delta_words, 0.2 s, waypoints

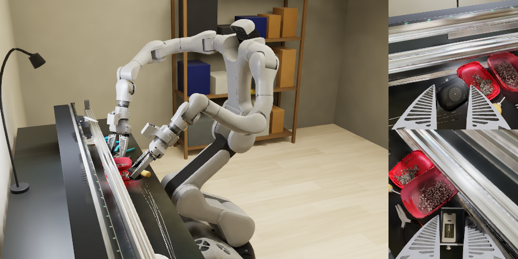R -376 792 1793, -14 93 -35, -93 0 36, 55. L -252 756 1555, -68 72 -17, -17 7 98, 73. Base. Camera 818, 0 34 94, 100 0 0

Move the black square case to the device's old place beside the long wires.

R down 2 near 1 tipaway 0 open 15 L left 2 down 13 near 26 ccw 4 close 41 B500500500
